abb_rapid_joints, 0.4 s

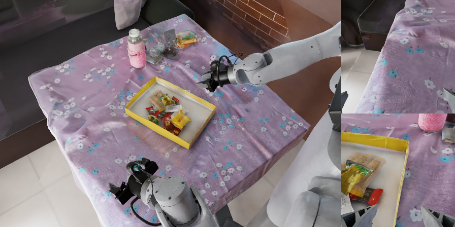R joints -60 -9 26 -114 85 6 -28, 465 -304 131, 80 7 -60, 10 -100 2, 36. L joints 96 -55 -82 -127 -51 53 29, 460 205 183, 81 -9 -57, -14 -99 -3, 83. Camera 170 431 959, 30 -51 -80, -85 -52 2
T_ROB_R: MoveAbsJ [-60.2,-8.8,26.1,-114.2,84.9,5.8,-27.8], vmax, fine, tool0;
T_ROB_R: g_MoveTo 36.3;
T_ROB_L: MoveAbsJ [96.2,-54.8,-82.4,-126.8,-51.3,52.7,29.2], vmax, fine, tool0;
T_ROB_L: g_MoveTo 82.6;

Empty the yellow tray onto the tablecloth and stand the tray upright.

T_ROB_R: MoveAbsJ [-60.3,-23.6,25.0,-103.4,84.5,5.1,-37.2], vmax, fine, tool0;
T_ROB_R: g_MoveTo 28.2;
